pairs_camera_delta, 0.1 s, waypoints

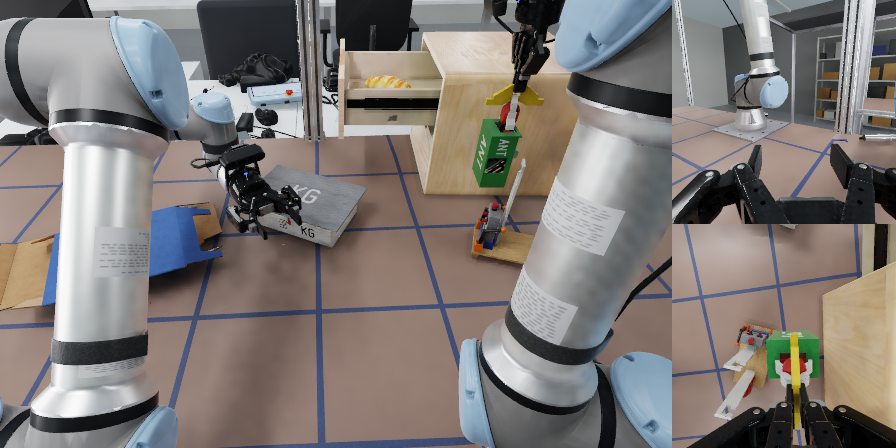R 358 -272 769, 4 76 65, 6 -65 76, 8. L -100 6 732, 56 54 -63, -83 37 -43, 69. Camera 644, -1 -76 -65

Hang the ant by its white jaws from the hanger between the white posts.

R: position x=+68 y=+39 z=-16 rotation rx=+0.1 ry=+8.9 rz=+7.6 grip=-8 | L: position x=-1 y=+0 z=+0 rotation rx=+0.4 ry=+0.8 rz=-0.1 grip=+1
